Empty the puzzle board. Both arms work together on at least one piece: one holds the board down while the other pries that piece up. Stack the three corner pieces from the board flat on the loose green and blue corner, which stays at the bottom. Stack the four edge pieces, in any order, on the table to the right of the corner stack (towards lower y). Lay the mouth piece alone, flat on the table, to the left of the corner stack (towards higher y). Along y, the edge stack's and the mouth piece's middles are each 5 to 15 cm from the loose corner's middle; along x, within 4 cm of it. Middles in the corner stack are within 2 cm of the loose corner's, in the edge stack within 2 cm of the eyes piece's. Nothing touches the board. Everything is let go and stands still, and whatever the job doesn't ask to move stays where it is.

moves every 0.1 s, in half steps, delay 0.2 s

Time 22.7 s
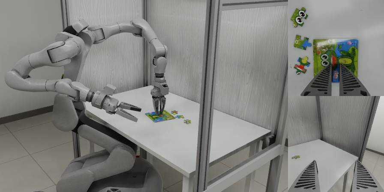C520 R497660607593534488487500401119e338620649 L526700711501600498409500459021e493560760

L501500496
L501500496
hold
hold
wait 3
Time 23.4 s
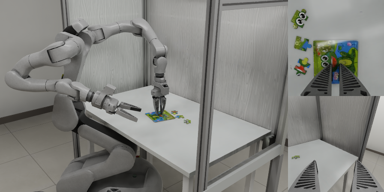C520 R497660607593534488487500401119e338620649 L526700710501600498409500459021e494560760

hold
L500504502
L500508502
L500508502
L498508502
L498510500
L498508500e500492490
L498506502e500488490
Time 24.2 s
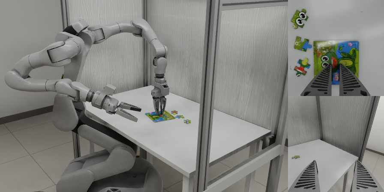C520 R497660607593534488487500401119e338620649 L526702711501600498409500459021e494560759

L502502498
L500504498
L500504498
hold
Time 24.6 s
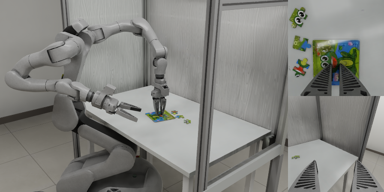C520 R497660607593534488487500401119e338620649 L526702711501600498409500459021e494560758

hold
L496504501
L496504501
L496504501
L496502501
L496502501
L496504501
L496504501
L496502501
L496502501
L496504501
L496504501500500500487
L496502501500500500487
L496500501500500500494
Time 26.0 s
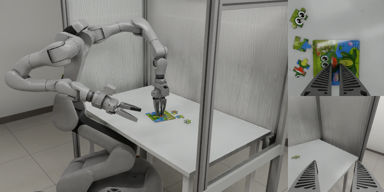C520 R497660607593534488487500401119e338620649 L526702711501600498409500459015e494560758

hold
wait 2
L500496500
L502492500
L502492502
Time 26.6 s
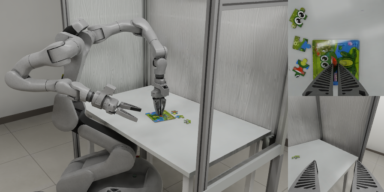C520 R497660607593534488487500401119e338620649 L526702711501600498409500459011e494559758

L500494502
L500492502
L498490502
L498492502
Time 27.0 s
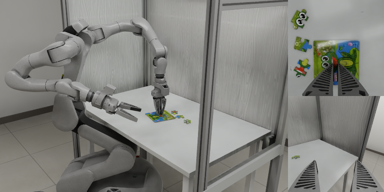C520 R497660607593534488487500401119e338620649 L527701710501600497409500459011e494559758

L498496500e499490494
hold
L501496496
hold
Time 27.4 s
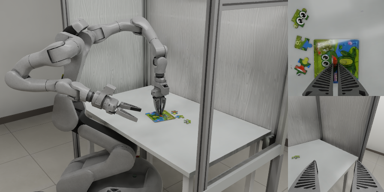C520 R497660607593534488487500401119e338620649 L526701711501600498409500459011e493558758

hold
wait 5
L511490494500508498500
L520480486499514494500
L547480465501520492500
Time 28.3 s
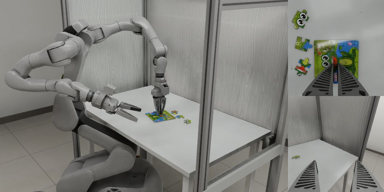C520 R497660607593534488487500401119e338620649 L528699710502600497407500462011e494557756

L564482448501524492500
L587486430500526490500
L596494422500528490500
L599500416500528490500
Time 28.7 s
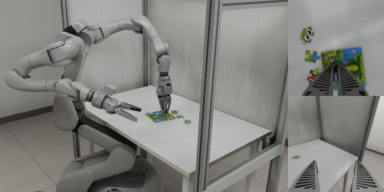C520 R497660607593534488487500401119e338620649 L540696702507600497403506475011e494556748

L595506418500528490500e509542415
L581510429501528492500e506546430
L563518440501524494500
L543522456501522494500
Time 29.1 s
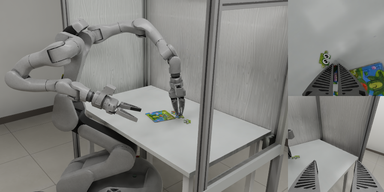C520 R497660607593534488487500401119e338620649 L560695687513599495401513495011e496561732

L529522469499520494500
L515524483499514496500
L507524493501510496500
L500516498502506498500
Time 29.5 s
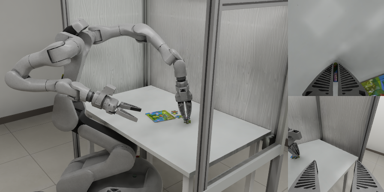C520 R497660607593534488487500401119e338620649 L567699680517598493402517507011e496567725

L500508500
L502504502
L502504502
hold
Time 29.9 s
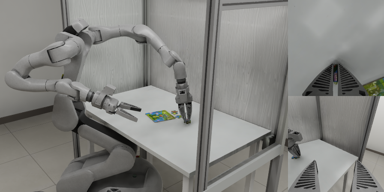C520 R497660607593534488487500401119e338620649 L567700680517598493402518510011e496568724

hold
hold
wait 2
L500498500500500500512
L500494500500500500512
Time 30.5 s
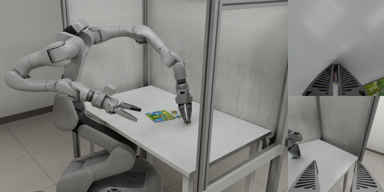C520 R497660607593534488487500401119e338620649 L567701680517598493402518510012e496568725

L491486506500494502508
L482476513501486506500
L458476530501478508500
L437480544501476508500
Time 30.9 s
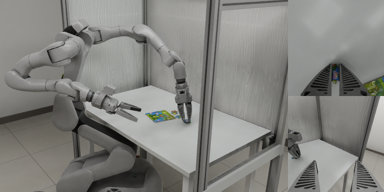C520 R497660607593534488487500401119e338620649 L564699682515599494401516504021e496565728

L418486563504474510500
L409490573504472510500
L406494575504470510500
L404496576504470511500e497498590
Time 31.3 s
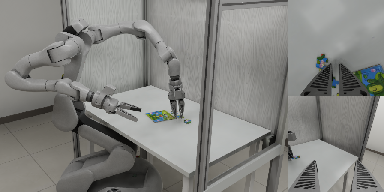C520 R497660607593534488487500401119e338620649 L547697692510600498401509486021e496561739

L418500567504472511500e497504574
L425508560504474511500
L448508540502478510500
L462510529501482508500
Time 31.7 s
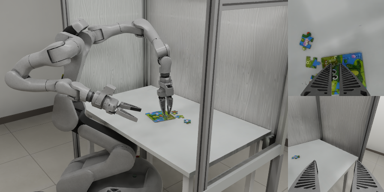C520 R497660607593534488487500401119e338620649 L533697702504600501405504470021e496560749

L477510518501486506500e499490492
L486510511501488506500e498484478
L507498495
L507498493
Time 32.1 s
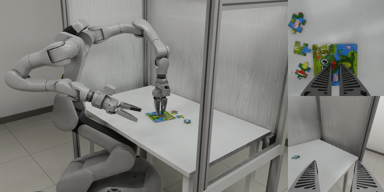C520 R497660607593534488487500401119e338620649 L528700707498600502409499459021e495560752

L500502498
L500504498e499488484
L498504498e499486482
L502496489
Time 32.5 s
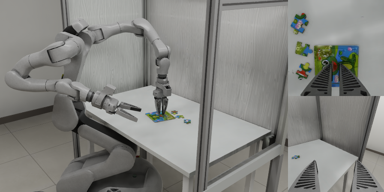C520 R497660607593534488487500401119e338620649 L528701708498600503409500459021e495559750

L499496494
L495498497
L495498497
L495498497
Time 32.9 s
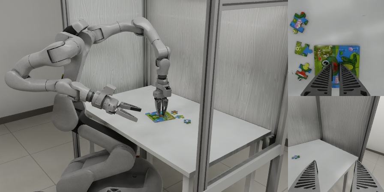C520 R497660607593534488487500401119e338620649 L528701707499600502409500459021e495558748

L497498496
hold
hold
hold
hold
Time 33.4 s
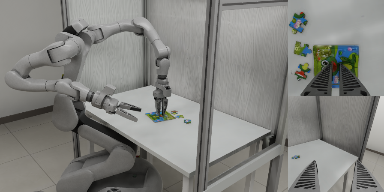C520 R497660607593534488487500401119e338620649 L528701706498600502409499459021e495558748

L500502500
L500506500
L500508500
L498510500
L498508502e500496488
L501506504e500494486
L504502497
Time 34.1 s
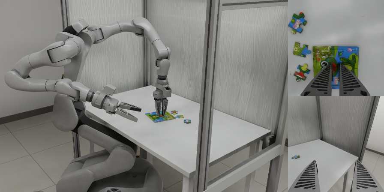C520 R497660607593534488487500401119e338620649 L528702707498600502409499459021e495558747

L502504500
L500504502
hold
hold
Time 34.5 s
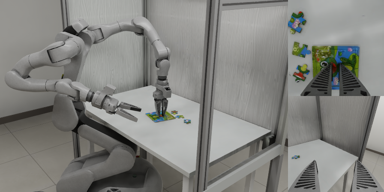C520 R497660607593534488487500401119e338620649 L528702706498600502409499459021e495558746

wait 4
L500502502502500500487
L500502502502500500487
L496502501500500500495
L496502503
L496502503
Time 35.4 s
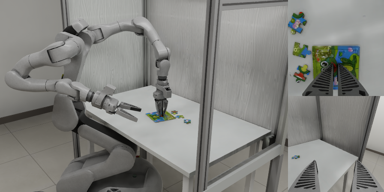C520 R497660607593534488487500401119e338620649 L529703706499600502409500459011e495558746

L496502503
L496498503
L496496501
L496494501
L498494502
L500492502
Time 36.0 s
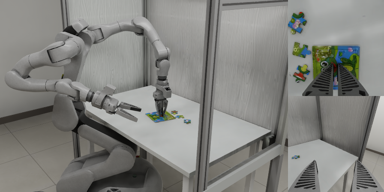C520 R497660607593534488487500401119e338620649 L528702706499600501409499459011e495558746

L498490502
L498492502
L498494502e497490492
L498496502e499492492
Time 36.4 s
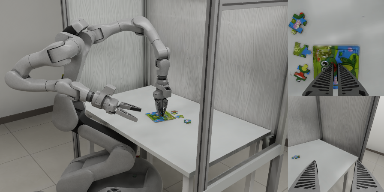C520 R497660607593534488487500401119e338620649 L528702706499600502409500459011e495557746

L501494496
L499496494
L497496496
L498498498
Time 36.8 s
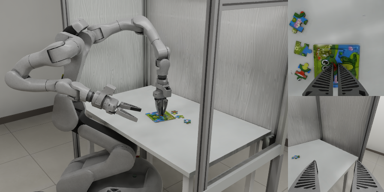C520 R497660607593534488487500401119e338620649 L528701707499600502409500459011e495556746

hold
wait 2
L513488496500510498500
L527476491499518494500
L562476481499524492500
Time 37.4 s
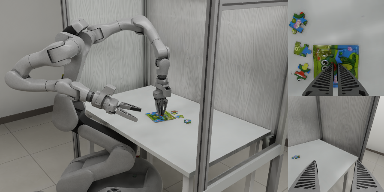C520 R497660607593534488487500401119e338620649 L530700706500600502407500463011e495555744

L587482475498528490500
L611492470500530490500
L620496465498532490500
L611504464498532490500e510542452
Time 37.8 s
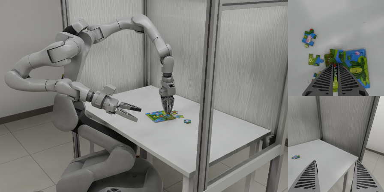C520 R497660607593534488487500401119e338620649 L545696702505600501402505479011e495556739

L598510469498532490500
L567520476499528494500
L548524483499524494500
L525524490499518496500
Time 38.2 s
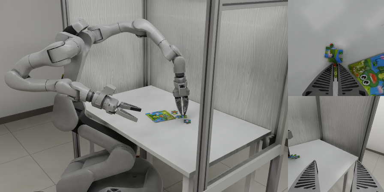C520 R497660607593534488487500401119e338620649 L565697697512599498401512501011e496562731

L512524498499514496500
L504516501500508498500
L503510504
L503506504
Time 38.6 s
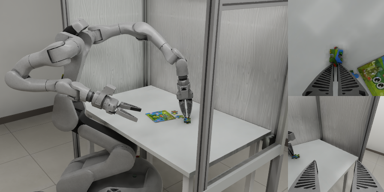C520 R497660607593534488487500401119e338620649 L569700695514599495402514510011e497566729

L503504506
L503502504
L503502504
L501502504
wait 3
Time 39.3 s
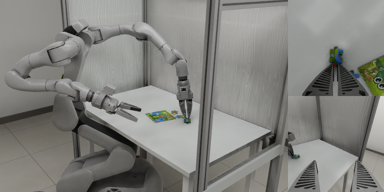C520 R497660607593534488487500401119e338620649 L569701695514599495402514511011e497566730

hold
L500498500500500500512
L500496500500500500512
L489486506502514502508
L479476510505528503500
L449474519505538503500
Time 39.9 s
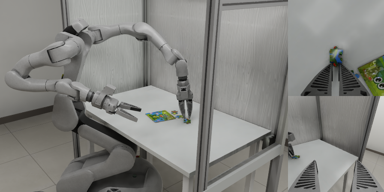C520 R497660607593534488487500401119e338620649 L568700696514599496402514515021e496564731

L426478529505544503500
L401482540505550505500
L388484546505552505500
L382486545505552505500e473444568
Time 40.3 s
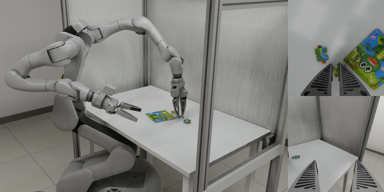C520 R497660607593534488487500401119e338620649 L554698703509600497411509545021e494555739

L386488542505552505500e474452561
L401498538505548505500
L418500531503546506500
L443502520503540504500
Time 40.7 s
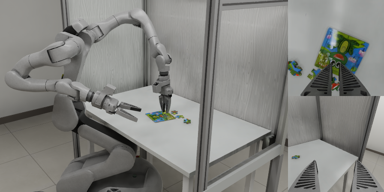C520 R497660607593534488487500401119e338620649 L531698714505600500434503575021e490546749

L459506511503536504500
L478510504503528504500
L488512502502520502500
L496508501502510500500e505510505
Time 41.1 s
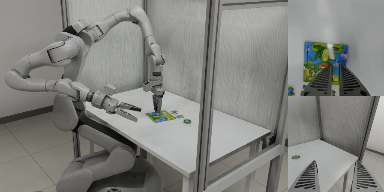C520 R497660607593534488487500401119e338620649 L523700717502600501456500590021e489543751

L496502499e503508508
hold
hold
L503500504
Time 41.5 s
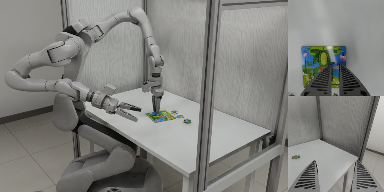C520 R497660607593534488487500401119e338620649 L522700717502600501459500591021e489544751

L503500504
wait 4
L502504502
L505508503
L505508503
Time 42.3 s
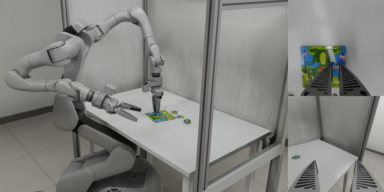C520 R497660607593534488487500401119e338620649 L522700718502600502459499591021e489545751

L502508500
L498508498
L498506498
hold
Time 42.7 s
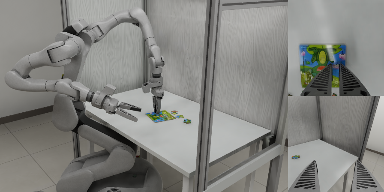C520 R497660607593534488487500401119e338620649 L523702718502600502459499591021e490546751

L500504498e502508510
L500506498e504510511
L498504500
hold
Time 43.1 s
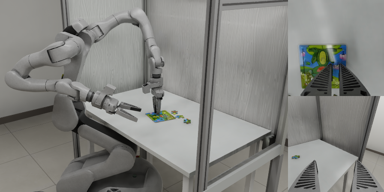C520 R497660607593534488487500401119e338620649 L523702718503600502459500591021e490546752

hold
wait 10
L498502502500500502487
L498502502500500502487
L496502503500500502495
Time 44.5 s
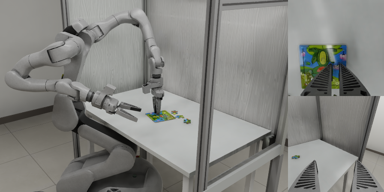C520 R497660607593534488487500401119e338620649 L523702718502600502459499591012e490547752

L494502501
L494502501
L494500501
L496498501
L498496498
L498496498
L498494498
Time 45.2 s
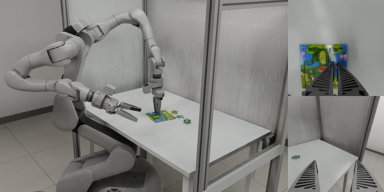C520 R497660607593534488487500401119e338620649 L523702718502600502459499591011e490547752

L498492498
L497490496
L497492496
L497494496
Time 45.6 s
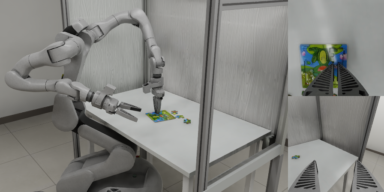C520 R497660607593534488487500401119e338620649 L523702718502600502459499591011e490547752

L497496496
L497496496
L497498496
L497498496
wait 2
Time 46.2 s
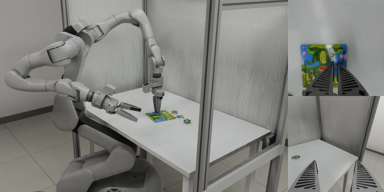C520 R497660607593534488487500401119e338620649 L523701718502600502459499591011e490546753

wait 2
L514486500500492498500
L528474497500486498500
L570474496499478496500
L599482495497474496500
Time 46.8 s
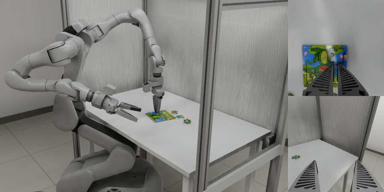C520 R497660607593534488487500401119e338620649 L524699717501600502455499589011e490547752

L612496492498474498500
L620504491498474500500
L612514492498474500500
L599520495500474500500
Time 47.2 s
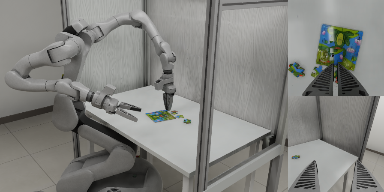C520 R497660607593534488487500401119e338620649 L550695714503600499437503577011e493553748

L570526496500476500500
L550530495500480500500
L524532498500484500500
L510532500500488500500e506532497
